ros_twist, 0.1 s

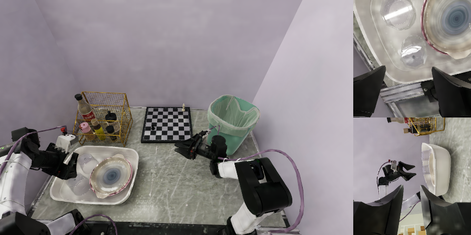R 325 -75 174, 46 88 -10, -11 -5 -99, 30. L 195 392 167, 43 -14 -89, -34 -94 -2, 84. Camera -99 -64 803, 70 0 -71, 3 -100 2

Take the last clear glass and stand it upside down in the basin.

right_twist: {linear: {x: 0.000, y: 0.000, z: 0.000}, angular: {x: 0.00, y: 0.00, z: 0.00}}
right_gripper: {position: 0.030}
left_twist: {linear: {x: 0.001, y: 0.001, z: 0.015}, angular: {x: 0.00, y: 0.00, z: 0.00}}
left_gripper: {position: 0.085}
